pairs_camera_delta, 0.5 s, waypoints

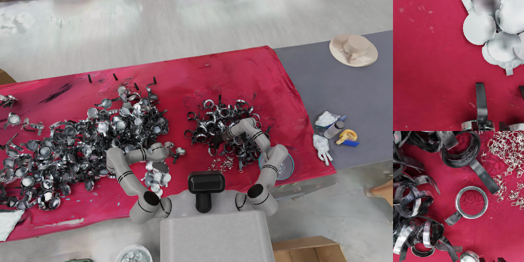R 90 86 1388, -56 39 74, -2 88 -48, 22. L -140 154 1418, 16 18 97, -89 -40 22, 35. Camera 1421, -1 -47 -88

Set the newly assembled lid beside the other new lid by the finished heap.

R: position x=+0 y=+0 z=+0 grip=+1 | L: position x=-2 y=-14 z=-20 rotation rx=+0.4 ry=-0.1 rz=+0.1 grip=+1
